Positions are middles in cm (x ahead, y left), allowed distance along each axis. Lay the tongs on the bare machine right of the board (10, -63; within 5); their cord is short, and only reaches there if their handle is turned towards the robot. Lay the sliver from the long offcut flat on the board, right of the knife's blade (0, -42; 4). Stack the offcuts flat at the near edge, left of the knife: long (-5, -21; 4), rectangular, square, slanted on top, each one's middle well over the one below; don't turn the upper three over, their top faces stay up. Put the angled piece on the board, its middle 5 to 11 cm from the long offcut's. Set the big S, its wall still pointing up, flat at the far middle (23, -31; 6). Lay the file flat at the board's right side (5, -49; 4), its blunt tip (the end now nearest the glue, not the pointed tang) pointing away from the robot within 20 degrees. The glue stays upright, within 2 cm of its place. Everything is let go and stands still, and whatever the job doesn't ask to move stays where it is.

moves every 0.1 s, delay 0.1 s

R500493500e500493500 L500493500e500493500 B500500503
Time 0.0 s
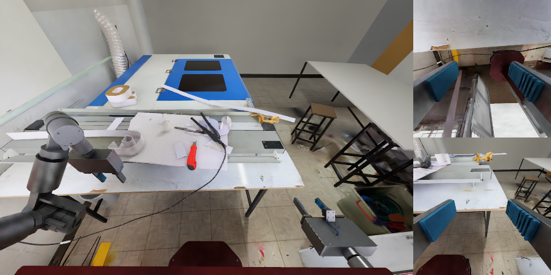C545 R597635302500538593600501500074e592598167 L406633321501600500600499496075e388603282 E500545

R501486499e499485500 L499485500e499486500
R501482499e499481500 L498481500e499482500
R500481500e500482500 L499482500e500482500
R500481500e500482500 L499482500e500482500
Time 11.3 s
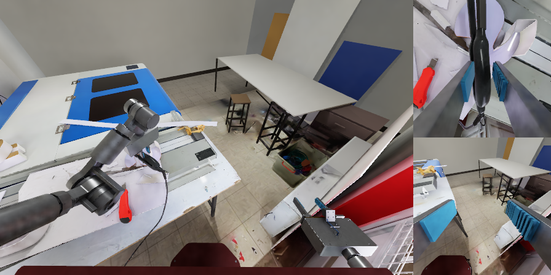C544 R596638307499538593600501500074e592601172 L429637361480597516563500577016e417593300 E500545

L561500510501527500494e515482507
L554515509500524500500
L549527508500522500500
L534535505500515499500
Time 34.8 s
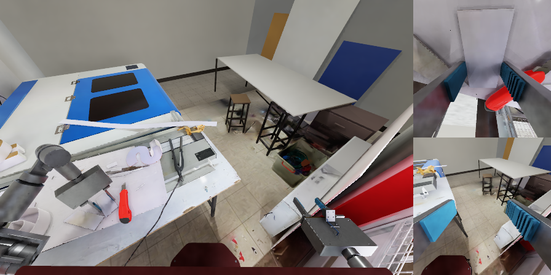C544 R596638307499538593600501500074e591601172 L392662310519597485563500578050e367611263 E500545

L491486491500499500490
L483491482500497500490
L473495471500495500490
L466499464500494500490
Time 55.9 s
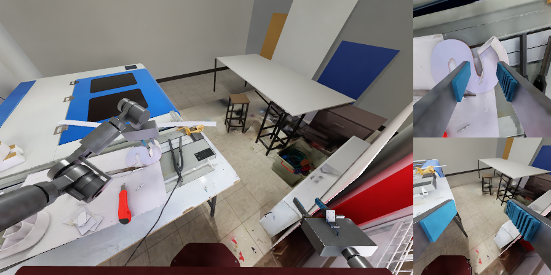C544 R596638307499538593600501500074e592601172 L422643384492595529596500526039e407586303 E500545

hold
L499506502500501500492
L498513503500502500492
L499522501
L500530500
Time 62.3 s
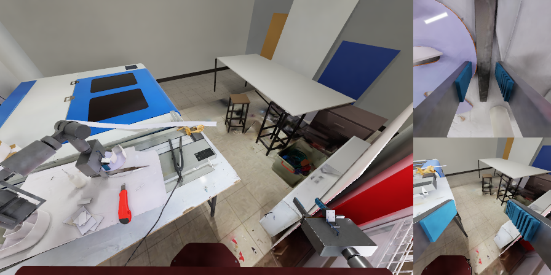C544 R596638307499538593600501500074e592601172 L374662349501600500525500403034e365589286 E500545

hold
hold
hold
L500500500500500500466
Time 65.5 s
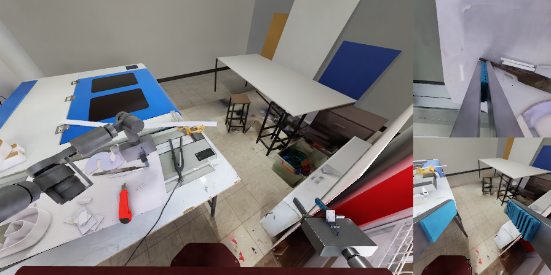C544 R596638307499538593600501500074e592601172 L421661362501600501416501445000e395583303 E500545

hold
hold
hold
L499491500500500500529
L499482500500500500529
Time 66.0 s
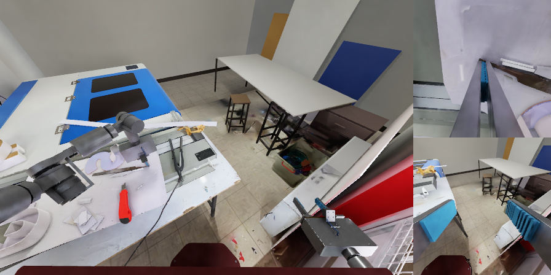C544 R596638307499538593600501500074e591601172 L421661361500600500416500446017e394583303 E500545

L487477497500492500513
L475474494501485501500
L457485490501476501500
L445496486501469501500
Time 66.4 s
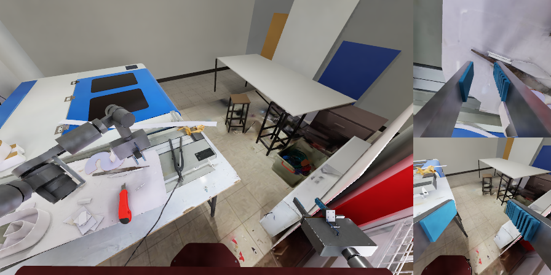C544 R596638306499538593600501500074e591601172 L412651360501600502430502429030e386583300 E500545

L439501483500467502500
L440501484500467502500
L441500484500466501500
L440500484500466501500
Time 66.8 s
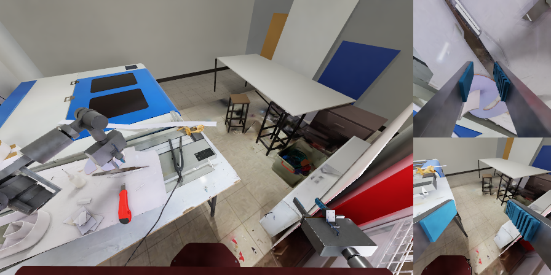C544 R596638307499538593600501500074e592601172 L386652353497600501475501403030e371585292 E500545

L445500485500468502500
L447500485500470502500
L463500490500480501500
L480499495500489501500
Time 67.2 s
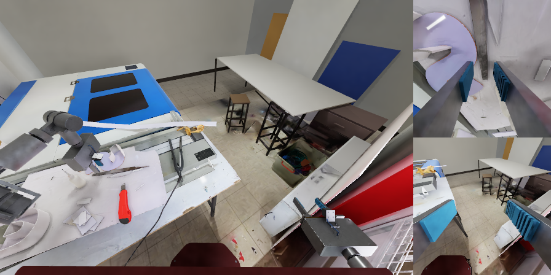C544 R596638307499538593600501500074e592601172 L364651348495600500516501401030e363585286 E500545

L492500497500495500500
L498500499
hold
hold
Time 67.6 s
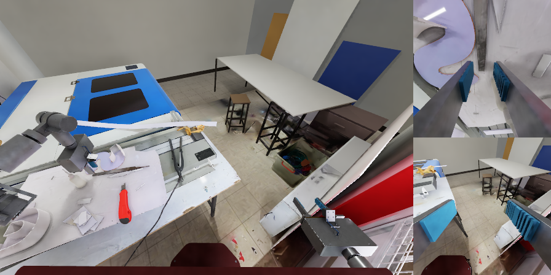C544 R596638307499538593600501500074e592601172 L363652347495600499520500402030e362585285 E500545

hold
L497506501500499500500
L494513502500498500500
L497521501
L500526500
L500519500
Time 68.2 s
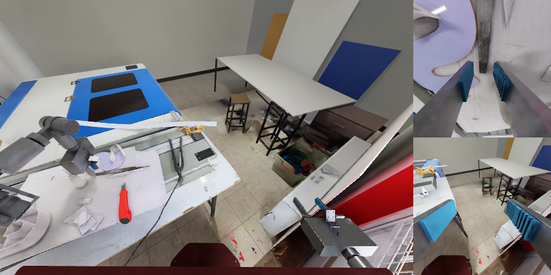C544 R596638307499538593600501500074e592601172 L362660348495600500522501402030e363587285 E500545

L500510500
L500504500
hold
hold
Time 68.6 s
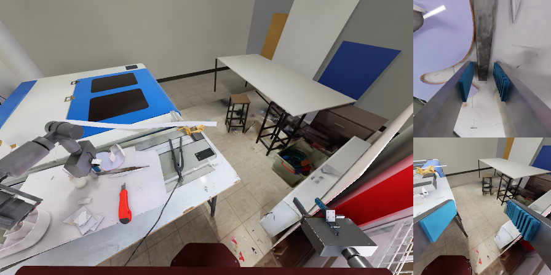C544 R596638307499538593600501500074e592601172 L362662348495600499522500402030e364588284 E500545

hold
L500500500500500500471
L500500500500500500471
L500499500500500500485
L500499500500500500485
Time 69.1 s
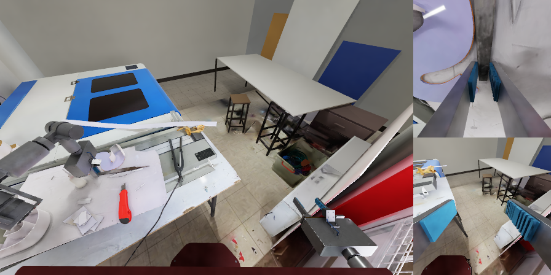C544 R596638307499538593600501500074e592601172 L361662348495600499522500402017e364588284 E500545

L500500500500500500485
L500498501500498500490
L500497502500497500490
L500493501
L500489500
L499485500
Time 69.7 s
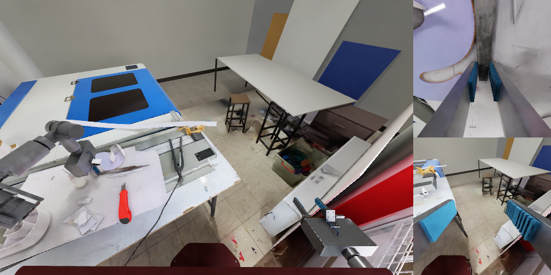C544 R596638307499538593600501500074e592601172 L361662348495600499524500403017e364588285 E500545

L500482500
L500488501
L499497501
hold
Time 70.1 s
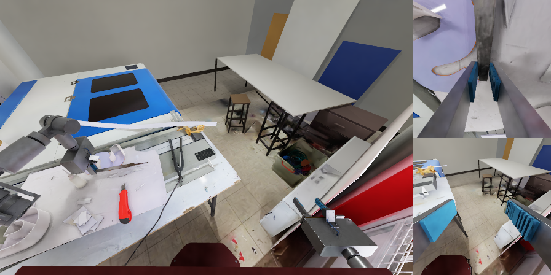C544 R596638307499538593600501500074e592601172 L362656348495600499524500403017e363586285 E500545

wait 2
L506495502500504500490
L512492504500507500490
L524495510500515500490
L536499515500523500490
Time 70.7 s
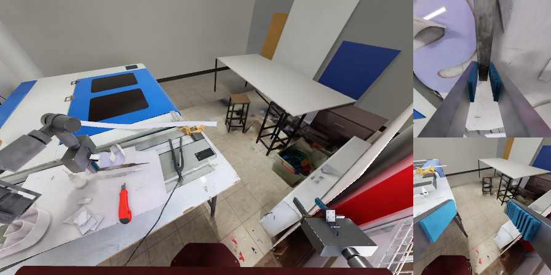C544 R596638307499538593600501500074e592601172 L365655349495600499516500401017e365585287 E500545

L549499520500531500490
L555499523500535500490
L558499524500536500490
L560499525500537500490
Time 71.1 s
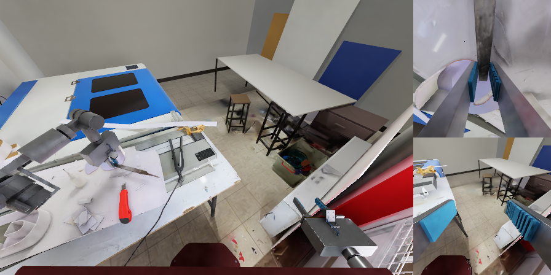C544 R596638307499538593600501500074e592601172 L389654359495600501461500408017e377583296 E500545

L558499524501536500490
L554498523501533500490
L542501517500525500490
L531504512500518500490
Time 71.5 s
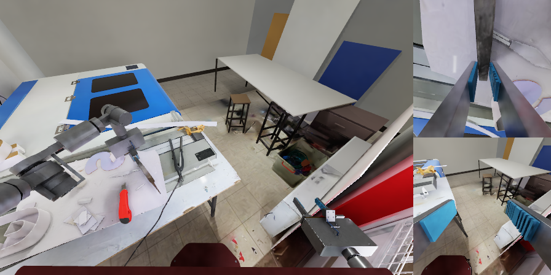C544 R596638307499538593600501500074e591601172 L412655367497600504423500436017e392580304 E500545

L518513507500511500490
L506520503500504500490
L503516501
L500511500
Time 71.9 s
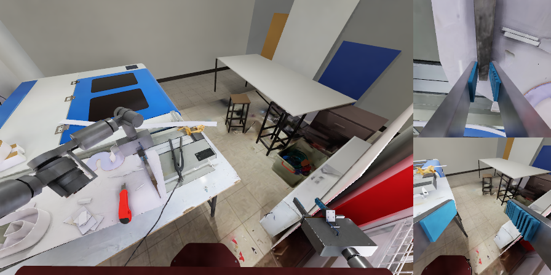C544 R596638307499538593600501500074e592601172 L415660369497600504417500444017e399579305 E500545

L500505500
hold
hold
hold
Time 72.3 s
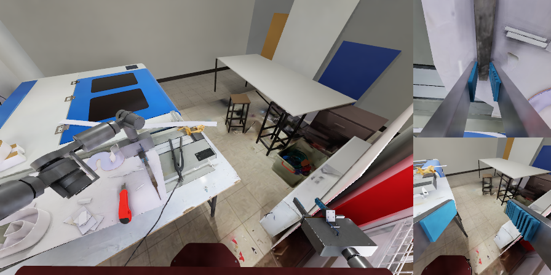C544 R596638307499538593600501500074e592601172 L416662369497600504417500445017e400579305 E500545

L500499500500500500519
L501498500500500500519
L500492500500500500509
L500487500
L502475496
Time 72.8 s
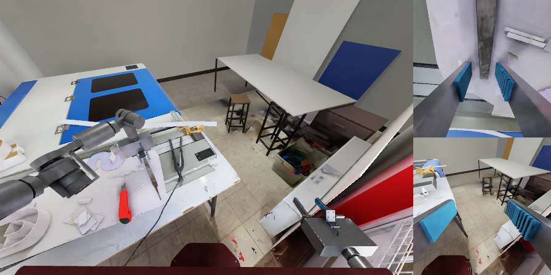C544 R596638307499538593600501500074e592601172 L416661370497600504417500445035e399579305 E500545

L504465492
L504463490
L505463489
L502473494
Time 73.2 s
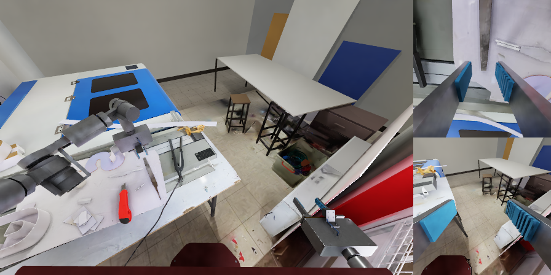C544 R596638307499538593600501500074e592601172 L418645366497600504417500444035e395577305 E500545

L500482499e501498500
L500491500e503502500
L501497500
hold
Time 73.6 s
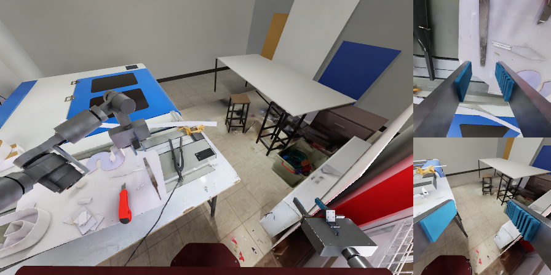C544 R596638307499538593600501500074e592601172 L418640366497600505417500444035e394575305 E500545

hold
hold
hold
hold
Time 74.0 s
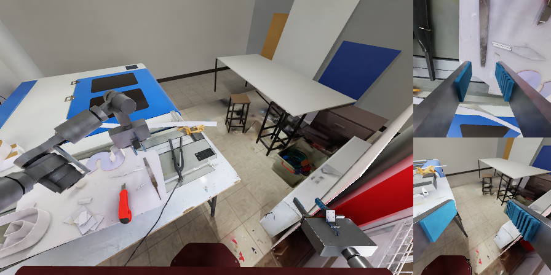C544 R596638307499538593600501500074e592601172 L418640366497600505417500444035e394575305 E500545

hold
hold
hold
hold
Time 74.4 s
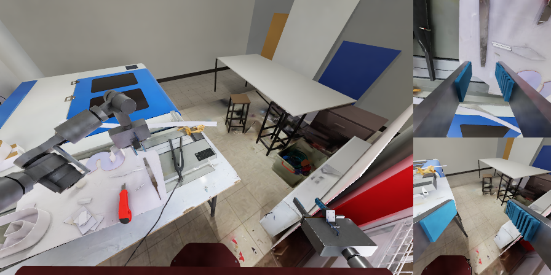C544 R596638307499538593600501500074e592601172 L418640366497600505417500444035e394575305 E500545

hold
hold
hold
hold
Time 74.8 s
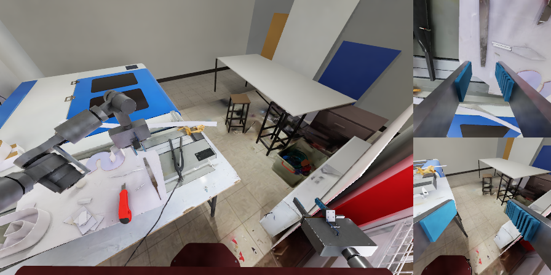C544 R596638307499538593600501500074e592601172 L418640366497600505417500444035e394575305 E500545

done
